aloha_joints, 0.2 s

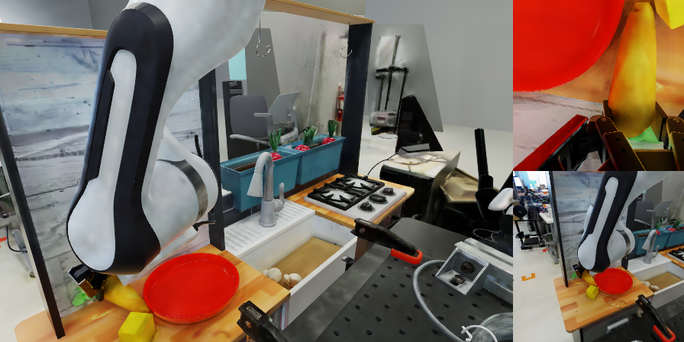R joints 16 62 -1 -101 -6 183 6, 662 200 40, 34 10 -94, -29 96 0, 39. Camera 167 304 416, 68 -65 -34, -69 -73 0
[0.283, 1.082, -0.010, -1.756, -0.103, 3.192, 0.098, 0.45]

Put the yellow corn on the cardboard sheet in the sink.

[0.306, 0.901, -0.057, -1.968, -0.075, 3.209, 0.183, 0.00]
